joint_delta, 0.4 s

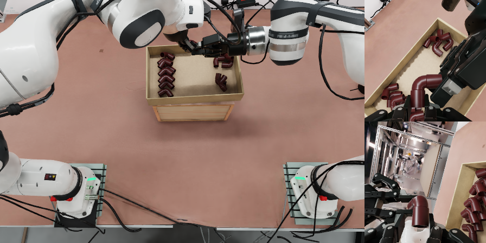R joints 18 0 19 -126 105 123 -51, 417 5 413, -2 99 -14, 22 -13 -97, 41. L joints -2 2 -48 -102 7 121 -5, 429 39 420, 25 -19 -95, -74 -67 -6, 23. Camera -55 34 1047, 32 2 -95, -1 -100 -2

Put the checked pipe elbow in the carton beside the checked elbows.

R492501498501499502505501 L500495499497499498502477
